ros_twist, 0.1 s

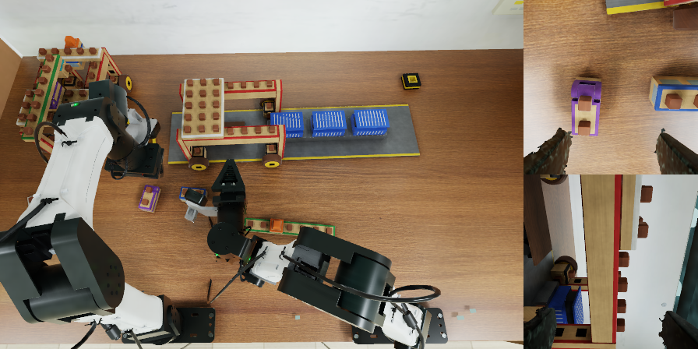R 321 113 131, 100 3 -1, 1 -1 100, 65. L 325 301 123, 4 -4 -100, -9 -100 4, 53. Camera 60 36 785, 36 1 -93, 0 -100 -1

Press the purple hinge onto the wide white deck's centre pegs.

right_twist: {linear: {x: 0.000, y: 0.000, z: 0.000}, angular: {x: 0.00, y: 0.00, z: 0.00}}
right_gripper: {position: 0.065}
left_twist: {linear: {x: -0.059, y: 0.053, z: -0.119}, angular: {x: -0.01, y: 0.15, z: -0.10}}
left_gripper: {position: 0.053}
